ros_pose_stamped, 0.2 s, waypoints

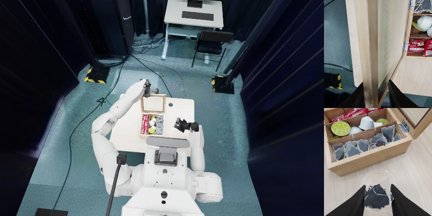R 482 -91 139, 27 72 -64, 94 -35 -1, 34. L 686 182 281, 11 0 -99, -99 -4 -11, 32. Camera -16 20 1446, 45 2 -89, 7 -100 2
right_pose: {position: {x: 0.4823, y: -0.0915, z: 0.1393}, orientation: {x: -0.746, y: -0.516, z: -0.345, w: 0.242}}
right_gripper: {position: 0.0340}
left_pose: {position: {x: 0.6861, y: 0.1823, z: 0.2811}, orientation: {x: -0.719, y: 0.693, z: -0.039, w: 0.041}}
left_gripper: {position: 0.0321}

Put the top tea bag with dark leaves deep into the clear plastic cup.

right_pose: {position: {x: 0.4870, y: -0.0787, z: 0.1326}, orientation: {x: -0.744, y: -0.516, z: -0.347, w: 0.244}}
right_gripper: {position: 0.0305}
left_pose: {position: {x: 0.6862, y: 0.1823, z: 0.2812}, orientation: {x: -0.719, y: 0.692, z: -0.039, w: 0.040}}
left_gripper: {position: 0.0315}
